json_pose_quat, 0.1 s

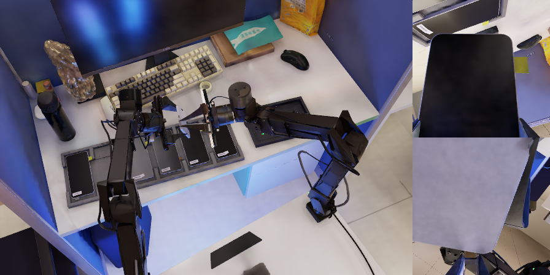R 354 -10 258, 36 92 -14, -81 23 -55, 11. L 403 -26 183, -7 -84 -54, 90 -29 34, 76. Camera -226 225 1209, 45 -24 -86, -48 -88 -1
{"right": {"position": [0.354, -0.010, 0.258], "rotation": [0.623, -0.589, 0.475, 0.198], "gripper": 0.011}, "left": {"position": [0.403, -0.026, 0.183], "rotation": [0.392, 0.752, 0.450, -0.280], "gripper": 0.076}}

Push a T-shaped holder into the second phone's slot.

{"right": {"position": [0.355, -0.010, 0.257], "rotation": [0.601, -0.547, 0.521, 0.259], "gripper": 0.000}, "left": {"gripper": 0.062}}
